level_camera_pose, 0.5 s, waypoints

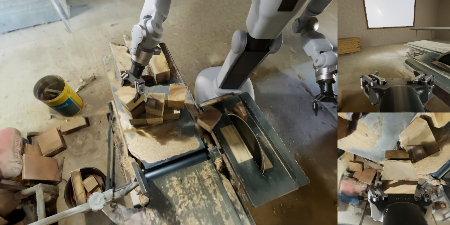R -179 700 438, -36 87 -34, 70 1 -72, 83. L 774 804 381, -13 27 -95, -99 3 14, 102. Camera 918, 0 89 45, 100 0 0
R455675360464587466570501428083 L694701345487527405401503514102

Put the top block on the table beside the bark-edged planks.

R454666361462585464568500427068
